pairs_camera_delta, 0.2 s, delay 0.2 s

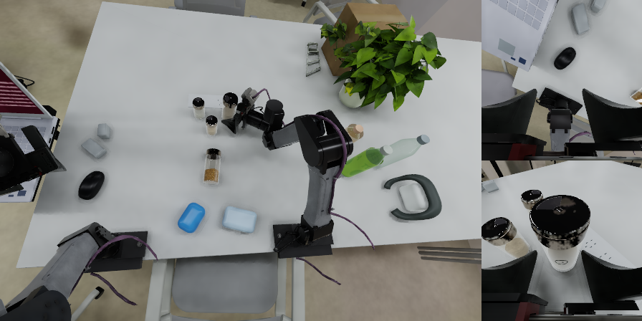R -45 -189 794, -88 -44 20, 48 -77 42, 86. L -469 34 454, -34 -1 94, 84 -46 30, 86. Camera 707, 14 -36 -92

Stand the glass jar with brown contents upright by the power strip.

R: position x=-1 y=-13 z=-9 rotation rx=+2.3 ry=-0.9 rz=+0.6 grip=+1 | L: rotation rx=+0.1 ry=+0.0 rz=+0.1 grip=+1
